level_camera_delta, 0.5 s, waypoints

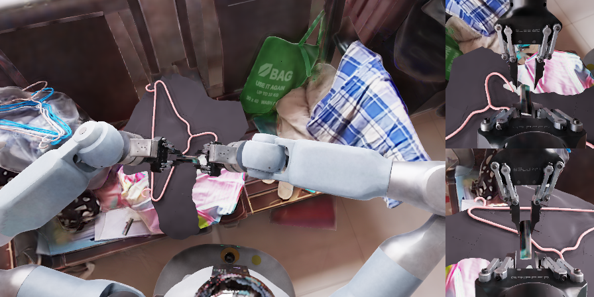R -77 952 265, -56 80 19, 7 -19 98, 31. L -117 942 266, 49 86 14, -7 20 -98, 19. Camera 1319, 0 95 30, 100 0 0

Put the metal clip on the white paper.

R545480498500506500501 L469487486499494496487
